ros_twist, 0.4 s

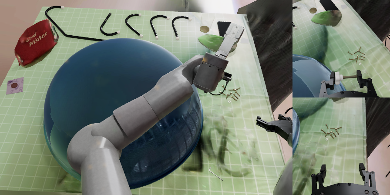R 468 -208 127, 81 14 -57, 16 -99 -1, 70. L 588 -23 215, 64 -31 -70, -44 -90 -1, 48. Camera 17 187 858, 57 4 -82, 6 -100 0

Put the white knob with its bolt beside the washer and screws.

right_twist: {linear: {x: 0.000, y: 0.000, z: 0.000}, angular: {x: 0.00, y: 0.00, z: 0.00}}
right_gripper: {position: 0.070}
left_twist: {linear: {x: 0.012, y: -0.076, z: -0.124}, angular: {x: 0.08, y: 0.11, z: -0.10}}
left_gripper: {position: 0.041}
